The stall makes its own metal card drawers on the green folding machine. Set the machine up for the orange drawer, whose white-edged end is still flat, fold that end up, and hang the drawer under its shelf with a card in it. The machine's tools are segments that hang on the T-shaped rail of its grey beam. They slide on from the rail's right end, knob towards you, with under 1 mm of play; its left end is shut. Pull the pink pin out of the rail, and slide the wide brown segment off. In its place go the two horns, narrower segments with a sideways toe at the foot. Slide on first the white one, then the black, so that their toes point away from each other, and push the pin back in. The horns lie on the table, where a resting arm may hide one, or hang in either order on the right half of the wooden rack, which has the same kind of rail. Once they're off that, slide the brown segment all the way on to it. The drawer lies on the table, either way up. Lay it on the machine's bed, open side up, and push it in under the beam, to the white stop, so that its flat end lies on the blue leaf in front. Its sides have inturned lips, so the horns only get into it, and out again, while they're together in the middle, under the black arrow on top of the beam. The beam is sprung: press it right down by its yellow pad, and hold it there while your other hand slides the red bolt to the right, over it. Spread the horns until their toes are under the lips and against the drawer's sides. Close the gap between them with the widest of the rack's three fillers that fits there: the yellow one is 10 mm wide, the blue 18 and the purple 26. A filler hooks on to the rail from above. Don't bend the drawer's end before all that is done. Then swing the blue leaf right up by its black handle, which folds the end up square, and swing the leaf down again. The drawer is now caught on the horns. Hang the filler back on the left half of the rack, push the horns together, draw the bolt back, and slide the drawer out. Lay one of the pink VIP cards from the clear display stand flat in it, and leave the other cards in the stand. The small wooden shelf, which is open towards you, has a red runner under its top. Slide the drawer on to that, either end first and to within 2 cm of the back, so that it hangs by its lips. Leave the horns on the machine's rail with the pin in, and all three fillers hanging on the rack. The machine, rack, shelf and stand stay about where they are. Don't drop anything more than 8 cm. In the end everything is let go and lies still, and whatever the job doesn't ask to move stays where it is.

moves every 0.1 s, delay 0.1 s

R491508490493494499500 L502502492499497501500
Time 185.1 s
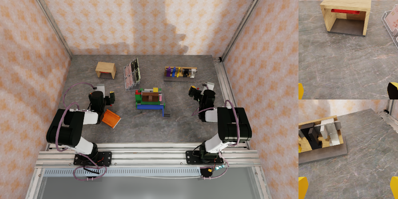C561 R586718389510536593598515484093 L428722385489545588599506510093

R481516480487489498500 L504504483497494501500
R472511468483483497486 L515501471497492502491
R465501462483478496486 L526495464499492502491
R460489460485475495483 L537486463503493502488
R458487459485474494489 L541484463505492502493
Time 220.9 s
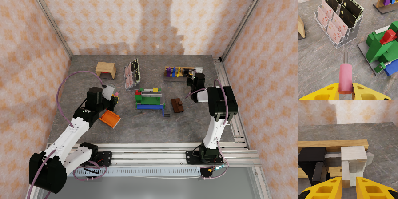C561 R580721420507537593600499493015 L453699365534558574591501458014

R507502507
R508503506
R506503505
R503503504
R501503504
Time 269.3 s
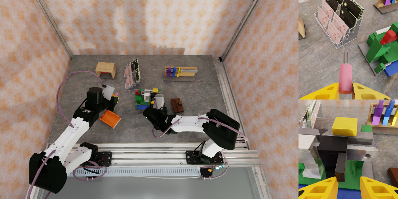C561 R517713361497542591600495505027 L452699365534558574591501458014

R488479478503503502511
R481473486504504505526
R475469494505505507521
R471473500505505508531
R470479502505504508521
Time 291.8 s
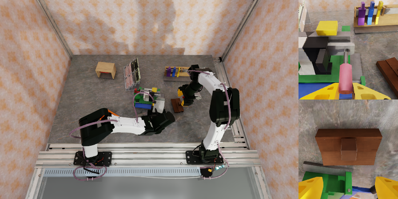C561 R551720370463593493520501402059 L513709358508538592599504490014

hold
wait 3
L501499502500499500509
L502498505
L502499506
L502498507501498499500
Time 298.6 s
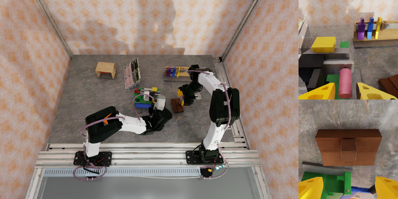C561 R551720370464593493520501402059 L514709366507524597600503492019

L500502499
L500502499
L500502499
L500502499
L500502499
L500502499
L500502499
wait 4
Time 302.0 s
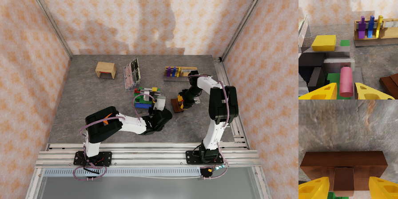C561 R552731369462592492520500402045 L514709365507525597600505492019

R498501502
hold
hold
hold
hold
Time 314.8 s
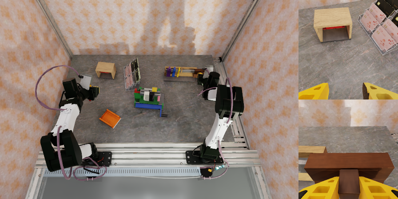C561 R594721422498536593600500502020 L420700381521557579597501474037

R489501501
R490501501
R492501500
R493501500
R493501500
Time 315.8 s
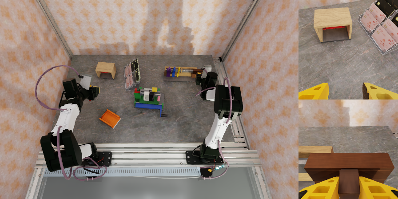C561 R592721422499536593600501501020 L420700381521557579597501474037

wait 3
R499502500499499500509
R499504499
R499505498499499500518
R499506497498499500518
R502511496496500500509
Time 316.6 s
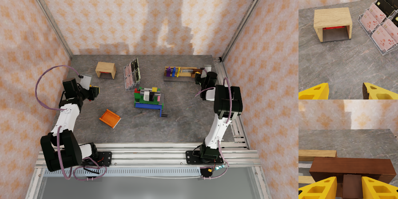C561 R590718423496531595600501504037 L420700381521557579597501474037

R508518494493502500500
R509521493492502500500
R509521493492503500500
R509522493492503500500
R509521493492503500500
R508521493492502500500
R506521493492502500500
R505520494492502500500
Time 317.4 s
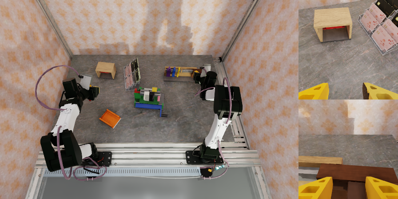C561 R589718423495531595600501505037 L420700381521557579597501474037

R505517495493502500500
R504512497496501500500
R504507499
R503504500
R502504500
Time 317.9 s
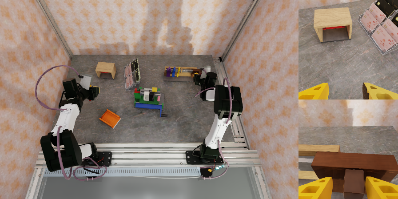C561 R590721422496536593600502504037 L420700381521557579597501474037

R501503500
R500503500
R500503500
R500503500
R500503500
R500502500
R500501501
hold
R500498501
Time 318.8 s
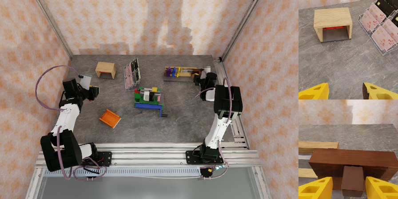C561 R590722421496537593600502504037 L420700381521557579597501474037

R500498501
R500497501
R497496503501500500495
R493495504501499500495
R484496505501497500495
R477496505501495500495
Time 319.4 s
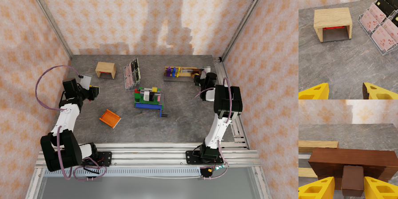C561 R590722421496537593600502504032 L420700381521557579597501474037

R470496505501494500495
R464496505501492500500
R462495505502490501500
R459495505502489501500
R462495504502489502500
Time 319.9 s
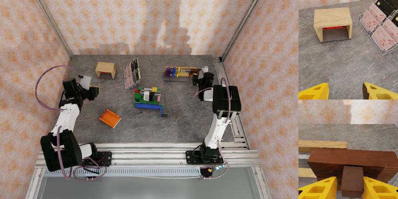C561 R585723422496537593600500505027 L420700381521557579597501474037

R467495504502490502500
R471494504502491502500
R476494504502492502500
R477494504502493502500
R476495504501493501500
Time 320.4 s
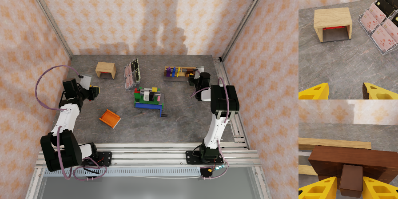C561 R580723422492537592600500509027 L420700381521557579597501474037

R475495503501492501500
R474496503501492502500
R478496503501493502500
R481495503501494502500
R482495503501494502500
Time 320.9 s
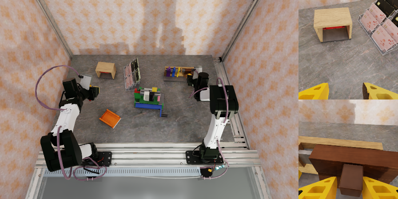C561 R577723422489537592599500511027 L420700381521557579597501474037

R483495503501494502500
R483495503501494502500
R483495503501494502500
R485495503501495501500
R490496503501496501500
R496497502
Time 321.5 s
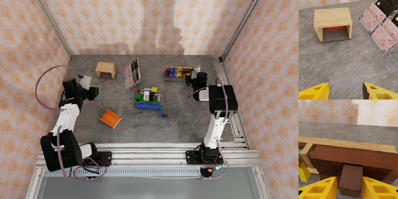C561 R573722423484536592599501516027 L420700381521557579597501474037

R501498501
R502499501
R502499501
R502499501
R502499501
R502499501
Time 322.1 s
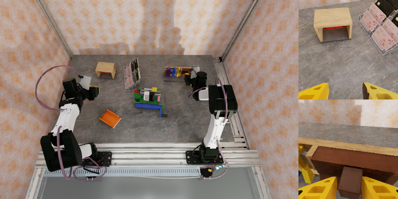C561 R573722423484536592599501517027 L420700381521557579597501474037

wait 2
R502496493501501500509
R502493487502501500509
R502494476500501500509
R503493466499502500505
R496482461496501499505
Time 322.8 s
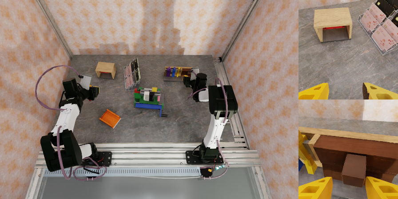C561 R572726417482540590598503519039 L420700381521557579597501474037

R488476461494499499500
R476463462493497498505
R468458460492495498500
R464455459493495497505
R465454459494496497500
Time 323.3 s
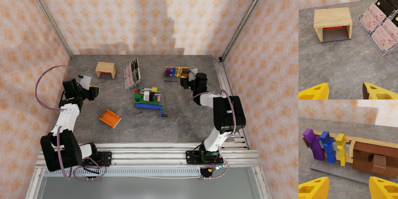C561 R557705405471541586595503531047 L420700381521557579597501474037

R464456460495496497506
R464455462497496497505
R461460461498496497508
R458464460499496497505
R455471459500496498508
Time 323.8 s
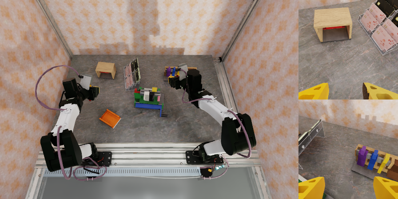C561 R537688392458541581589501546057 L420700381521557579597501474037

R454474459501496499506
R453482461501496499508
R452486463502496500505
R450488465504496502508
R448489467505495504506
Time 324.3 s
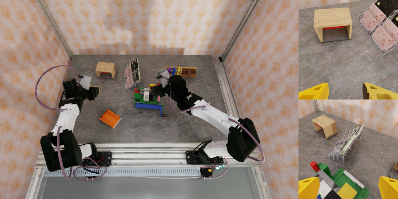C561 R510682374442540571578500563070 L420700381521557579597501474037

R447498469505495505508
R446505471505495506505
R447513472505496506508
R449518473505496507505
R453527475504497507506
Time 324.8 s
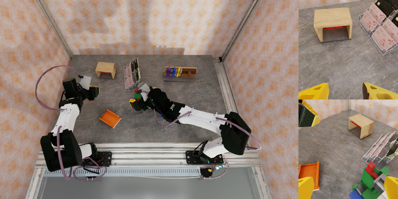C561 R483689358429539558563500577082 L420700381521557579597501474037

R457534477504497507500
R462543478503497506506
R465549479502498505500
R468547481502498505505
R470544482502499504500
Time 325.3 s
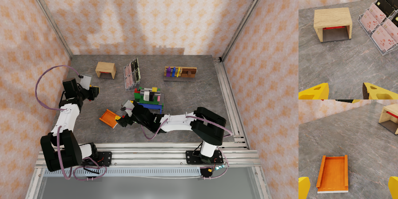C561 R464711345421540547551500586090 L420700381521557579597501474037

R477536489502500504500
R481529496502501504500
R488516506502504504500
R493510512502506504500
R497501511502506504500
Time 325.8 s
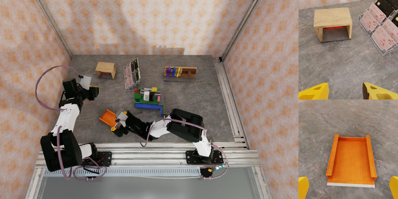C561 R457729341421543543547500588092 L420700381521557579597501474037

R500496510502506504500
R502493509502506503500
R502493509502506503500
R503493509502506503500
R503494509502506503500
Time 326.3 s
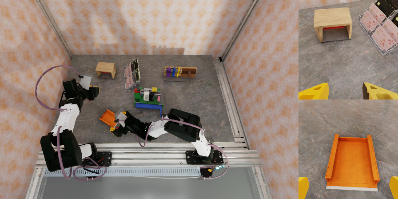C561 R456729341420542543547500588092 L420700381521557579597501474037

R504495507502506502500
R503497505501504502500
R503499503
R502501501
R502502500
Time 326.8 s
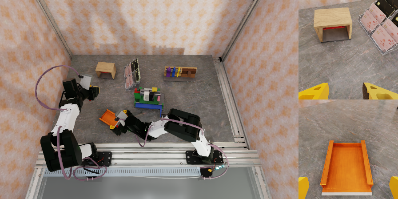C561 R456727343421539548552500586092 L420700381521557579597501474037

R503504499
R502504498
R502504498
R502504499
R502503499
R501502499
hold
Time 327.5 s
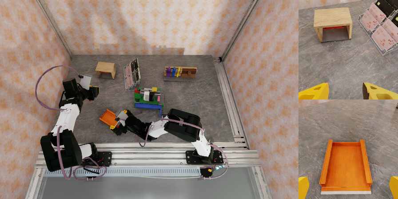C561 R457728343421539548552500586092 L420700381521557579597501474037

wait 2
R494504500500499502500
R489507502500499504500
R487513503500499503500
R485513505
R485501505501499504500
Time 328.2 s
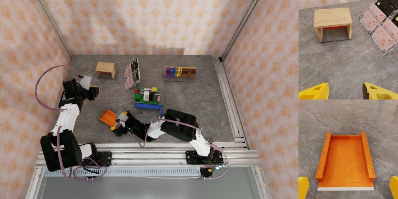C561 R456735343422541547552499585092 L420700381521557579597501474037

R485497505501499505500
R486497504501499505500
R487500504501499504500
R489500503500499503500
R490499503
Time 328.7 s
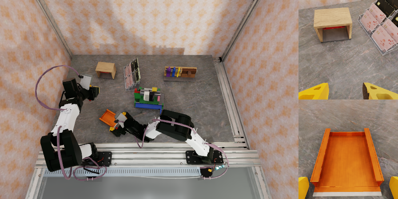C561 R454738344422540548552500585092 L420700381521557579597501474037

R489497504500499503500
R488500504
R489501504
R491500503
R492497502
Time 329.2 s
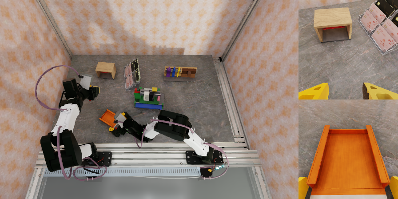C561 R453739345421539548552500585092 L420700381521557579597501474037

R493497502
R493497502
R493497502
R493497502
R495497502
R497497501
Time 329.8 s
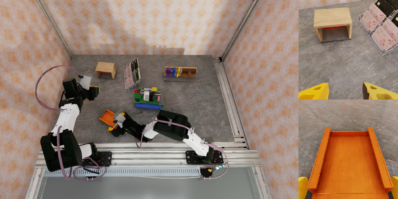C561 R451739345421539547551501586092 L420700381521557579597501474037

R499498501
R499499502
hold
hold
hold
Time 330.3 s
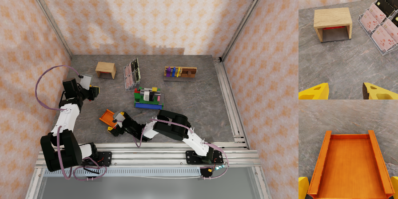C561 R451738345420538547551501586092 L420700381521557579597501474037

hold
hold
R501501500500500499460
R501501500500500499460
R501501499500500499460
R500501499500500500460
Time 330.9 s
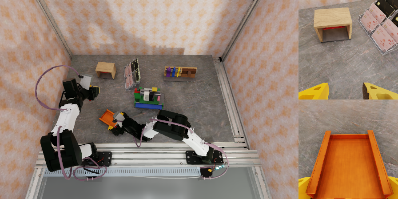C561 R451739345420538547551501586080 L420700381521557579597501474037

R500501499500500500460
R501500500
R501501500
R501501500
R501501499
R504497499499501496490
R507493499498501493490
R514482500498507492490
R520473501499512491490
R533468500499520493490
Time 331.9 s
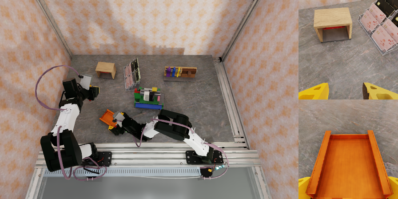C561 R453737346424542549554500584080 L420700381521557579597501474037

R544466499500527495490
R553469493500532495490
R558472491501535495490
R563474491501536494490
R566475491501536494490
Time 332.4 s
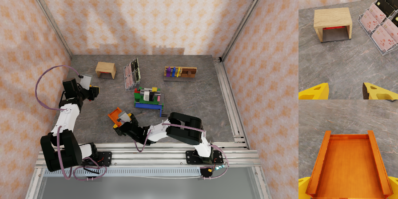C561 R467728341445548568577498564080 L420700381521557579597501474037

R563473492502534494490
R560472492502532495490
R556472492503529495490
R550468493504526497490
R547466494504524497490
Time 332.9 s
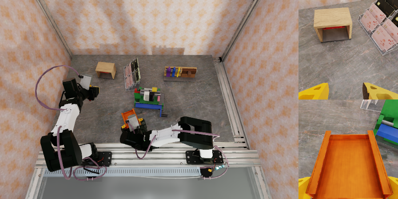C561 R483723334474552581594496533080 L420700381521557579597501474037

R546466494505523497490
R545469494505521496490
R546472494505520494490
R545471494505519493490
R543470495506519493490
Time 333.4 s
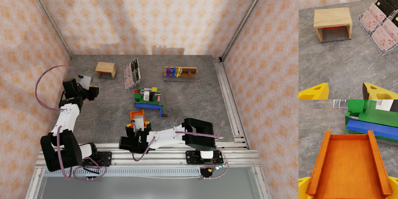C561 R491718331490555583599499512080 L420700381521557579597501474037

R539473496507517494490
R536478497507516493490
R531486505509513493490
R525489512511510494490
R519495518513506495490
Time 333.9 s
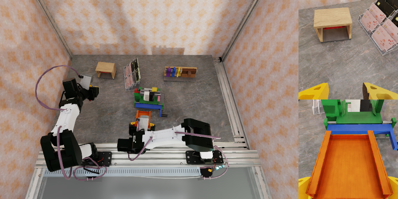C561 R496715330504554584600505492080 L420700381521557579597501474037

R512499522514502495490
R514503521511502493490
R516505516508501492490
R514500509507500491490
R513496506507499490490
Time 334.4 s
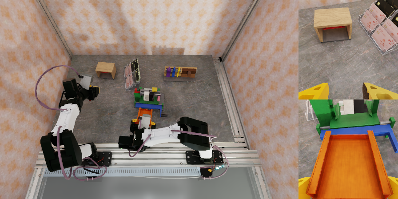C561 R497719334506552585599508489080 L420700381521557579597501474037

R512493505507499490490
R513492505507499490490
R513491505507499490490
R513491505507499490490
R513492504506499490490
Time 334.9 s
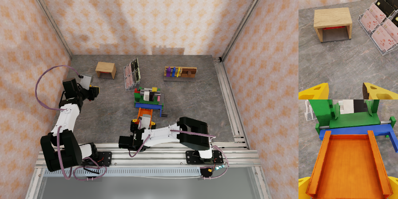C561 R497719335506550586599508489080 L420700381521557579597501474037

R512494503505499491490
R510495502503499493490
R507497501501499495490
R504497500
R502497500
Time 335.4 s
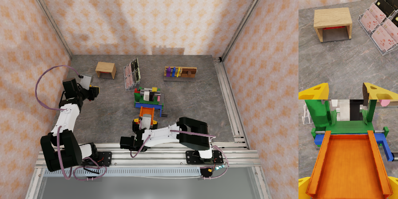C561 R500718335509546589600500490080 L420700381521557579597501474037

R500498500
R500498500
R500498500
R499498500
R499497500
R498497500
R498497500
R498497499
R499498499
hold
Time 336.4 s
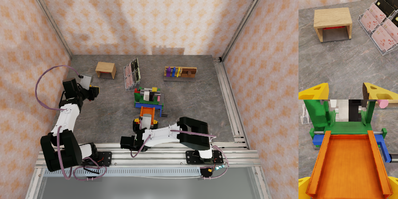C561 R501717336509546589600499491080 L420700381521557579597501474037

hold
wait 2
R495502504502500503490
R491503508504499506490
R492506514505498506490
R494508518507498505490
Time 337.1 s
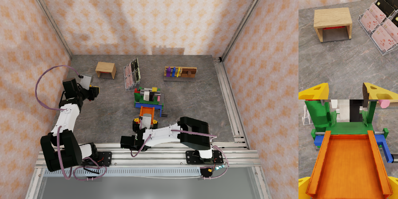C561 R500719337508545589600501491080 L420700381521557579597501474037

R495507519507498504490
R495507517508499503490
R495506515507499503490
R496506513507499502490
R498507511506500500490
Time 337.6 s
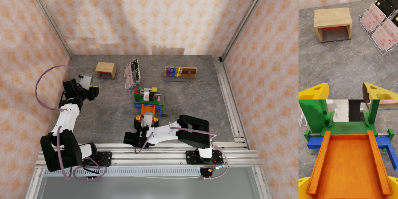C561 R502723343507541591600501492080 L420700381521557579597501474037

R500508509505500499490
R499506507504500499490
R499506505503500499490
R497505504503500500490
R497505503503500500490
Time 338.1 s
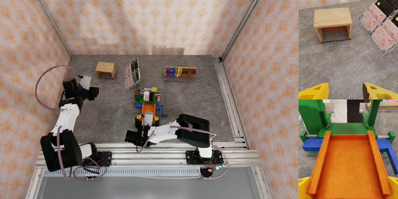C561 R503724344507540591600500493080 L420700381521557579597501474037

R498505503503501500490
R498505503503501500490
R499505502
R499506502
R500504501
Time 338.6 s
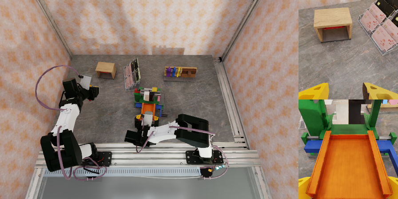C561 R502724344507538592600500492080 L420700381521557579597501474037

R500502501
hold
hold
hold
R498501503500499501490
R496501506
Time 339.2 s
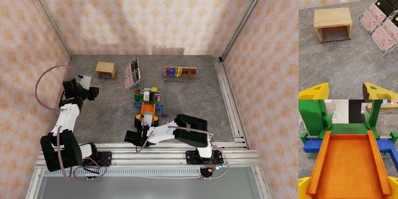C561 R502725345507538592600501492080 L420700381521557579597501474037

R496502510499499502490
R495502512498498502490
R496503514498498502490
R496503514497497502490
R494502514497497502490
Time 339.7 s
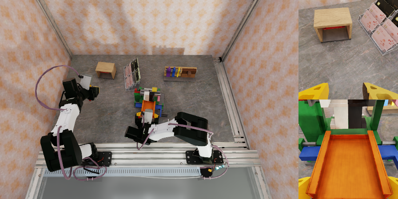C561 R503725350508536593600501491080 L420700381521557579597501474037

R494501513497496502490
R493500508497496503490
R493501506497496502490
R493500505497496503490
R494500506497497503490
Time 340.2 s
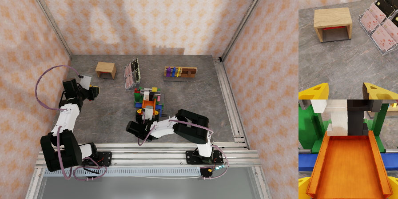C561 R503726355508536593600500491080 L420700381521557579597501474037

R497501506497498502490
R498500505498498501490
R500500505499499500490
R500501504
R500501502
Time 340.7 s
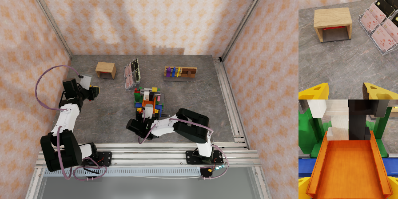C561 R503725357508536593600500491080 L420700381521557579597501474037

hold
hold
R500501501499499501514
R500501500499499501513
R500501500498499501511
